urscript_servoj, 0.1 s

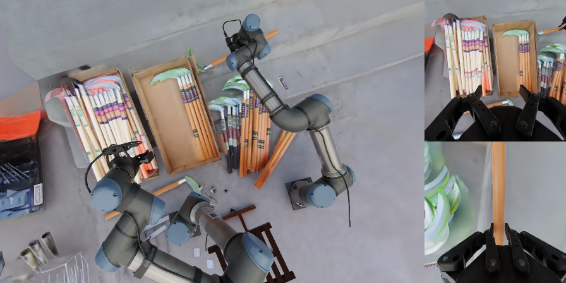R joints -71 -151 -28 -76 89 -86, 923 -187 234, 25 7 -97, 94 24 25, 29. L joints -45 -53 -110 -85 69 39, 373 414 514, 49 -1 -87, 1 -100 1, 88. Camera 193 140 1295, 20 -4 -98, -24 -97 -1
servoj([-1.2369, -2.6375, -0.4888, -1.3315, 1.5533, -1.5049]) # right
rq_move(171) # right
servoj([-0.7880, -0.9230, -1.9230, -1.4845, 1.2124, 0.6879]) # left
rq_move(0) # left

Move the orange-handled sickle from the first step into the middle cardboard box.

servoj([-1.2408, -2.6343, -0.4885, -1.3347, 1.5543, -1.5087]) # right
rq_move(255) # right
servoj([-0.8083, -0.9332, -1.9215, -1.4729, 1.2067, 0.6870]) # left
